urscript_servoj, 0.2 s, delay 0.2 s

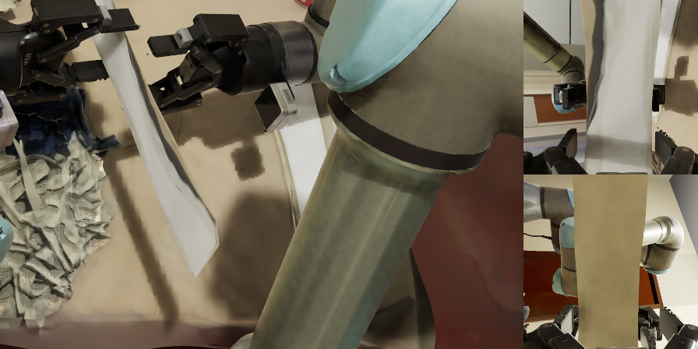R joints 74 -59 103 -21 -39 -109, 390 -54 231, -33 91 26, 9 -25 97, 88. L joints 53 -70 137 -231 -121 -80, 427 -36 226, 33 -91 -27, -9 25 -96, 81. Camera 3 2 858, 39 -25 -89, -10 -97 23
servoj([1.2944, -1.0248, 1.7978, -0.3587, -0.6720, -1.8965]) # right
rq_move(0) # right
servoj([0.9167, -1.2157, 2.3948, -4.0248, -2.1138, -1.3988]) # left
rq_move(19) # left

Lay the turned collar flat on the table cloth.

servoj([1.1540, -1.2949, 1.8549, -0.5863, -0.7108, -1.5023]) # right
rq_move(47) # left
